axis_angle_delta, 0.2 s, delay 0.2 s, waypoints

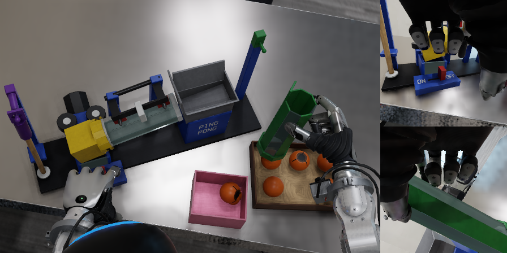R 267 -335 206, 76 65 2, -65 76 1, 46, tips 7 -73 140, 8 -137 137, 15 -88 86, 26 -93 78, 38 -100 70. L 269 -23 79, -4 -42 -91, 96 -25 7, 63, tips -2 66 132, -2 150 131, 11 95 81, 26 99 78, 41 103 69. Camera 2 12 865, 40 -24 -89, -34 -94 9

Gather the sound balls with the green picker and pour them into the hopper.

right position: -0.6 -0.5 -1.0; rotation: -0.46 0.13 -0.88 1.2; gripper: 0.0; thumb: 0.0 0.0 0.0; index: 0.0 0.0 0.0; middle: 0.0 0.0 0.0; ring: 0.0 0.0 0.0
left position: 0.0 0.0 -0.1; rotation: -0.83 -0.48 0.27 1.0; gripper: 6.7; thumb: 0.0 0.1 0.0; index: 0.0 -0.1 0.0
